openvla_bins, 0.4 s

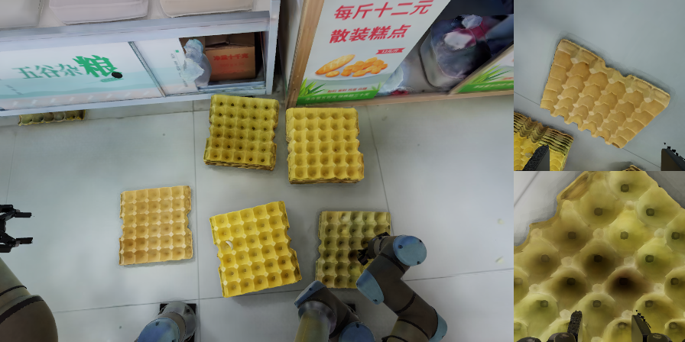R 391 278 1009, 1 25 97, -76 63 -16, 42. L -692 173 859, 65 13 75, -43 -74 51, 87. Camera 1177, 0 -25 -97

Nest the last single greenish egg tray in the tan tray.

135 131 139 128 128 128 123 128 128 128 128 128 128 254
